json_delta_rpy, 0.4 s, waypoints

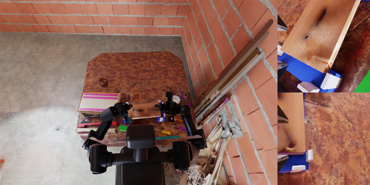R 442 -184 145, 48 37 -80, 9 -92 -37, 59. L 433 87 141, 42 -23 -88, -34 86 -39, 59. Camera -90 4 1328, 49 -1 -87, -4 -100 -1

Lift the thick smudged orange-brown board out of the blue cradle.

{"right": {"position": {"x": 0.2, "y": -0.1, "z": -5.2}, "grip": 0.53}, "left": {"position": {"x": 0.4, "y": -0.8, "z": -4.9}, "rotation": {"roll": -0.1, "pitch": 0.0, "yaw": 0.0}, "grip": 0.51}}
